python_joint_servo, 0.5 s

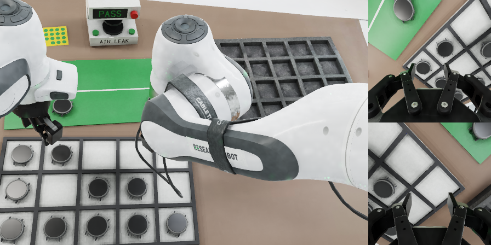R joints 21 1 15 -128 -2 129 -8, 416 -92 94, -1 -3 -100, 74 -67 1, 60. L joints -16 -6 -17 -135 0 128 13, 423 177 95, -1 3 -100, -67 -74 -2, 60. Camera 3 -1 858, 51 -15 -85, -4 -99 15
right.servo_j([0.369, 0.023, 0.265, -2.234, -0.032, 2.246, -0.148])
right.gripper.move(0.060)
left.servo_j([-0.279, -0.098, -0.299, -2.361, -0.004, 2.241, 0.224])
left.gripper.move(0.060)

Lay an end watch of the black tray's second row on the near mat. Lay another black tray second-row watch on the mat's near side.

right.servo_j([0.396, -0.076, 0.291, -2.383, 0.023, 2.316, -0.120])
left.servo_j([-0.306, -0.219, -0.291, -2.523, -0.082, 2.310, 0.278])
left.gripper.move(0.061)
